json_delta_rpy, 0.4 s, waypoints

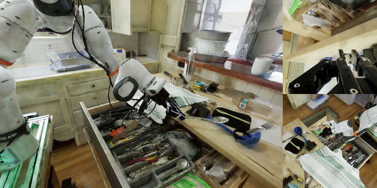R 672 -220 50, 60 -50 -63, 63 77 -1, 19. Camera 273 -598 417, 40 80 -45, 90 -43 4

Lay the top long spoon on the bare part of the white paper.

{"arm": {"position": {"x": 59.6, "y": -49.2, "z": 43.0}, "rotation": {"roll": 1.8, "pitch": 3.5, "yaw": 1.7}, "grip": 0.00}}
